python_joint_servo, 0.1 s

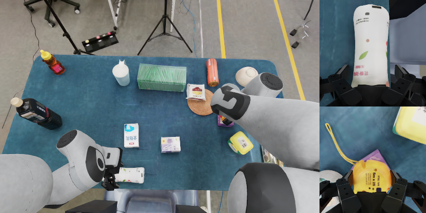R joints 7 22 -20 -131 15 150 55, 513 -377 64, 0 1 -100, -82 58 1, 64. L joints 6 4 -28 -167 -54 151 70, 222 111 26, -29 -34 -89, -95 -4 32, 85. Camera 230 -57 839, 37 1 -93, 6 -100 1
right.servo_j([0.130, 0.377, -0.357, -2.288, 0.268, 2.622, 0.965])
right.gripper.move(0.064)
left.servo_j([0.108, 0.074, -0.490, -2.920, -0.950, 2.637, 1.222])
left.gripper.move(0.085)

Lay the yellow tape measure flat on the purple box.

right.servo_j([0.119, 0.406, -0.342, -2.280, 0.288, 2.640, 0.951])
right.gripper.move(0.085)
left.servo_j([0.103, 0.083, -0.495, -2.904, -0.953, 2.637, 1.223])
left.gripper.move(0.045)
